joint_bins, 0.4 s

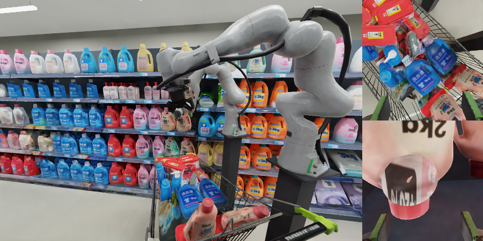R joints -4 28 -17 -128 -86 97 -25, 374 -699 1191, -34 -94 -2, 94 -34 -1, 87. L joints 22 30 -49 -92 5 98 98, 544 34 1251, -34 -17 -93, -79 59 18, 88. Camera 734 706 1394, -24 -94 -23, -97 25 0

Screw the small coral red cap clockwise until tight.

124 103 111 84 42 144 159 254 128 128 128 128 128 128 128 254
